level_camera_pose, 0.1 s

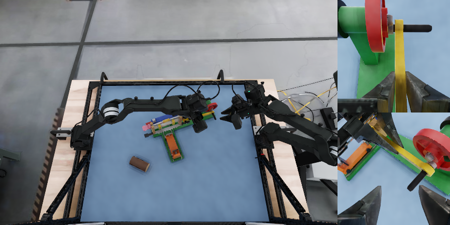R 253 896 397, -82 57 3, 33 42 84, 39. L 150 935 415, 57 80 20, 33 -1 -94, 10. Camera 1031, -1 91 42, 100 1 0
R563724349418557503533542584039 L538734354557580520533499406010

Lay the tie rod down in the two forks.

R563724349418557503533543584040 L537734354557580520533500406005
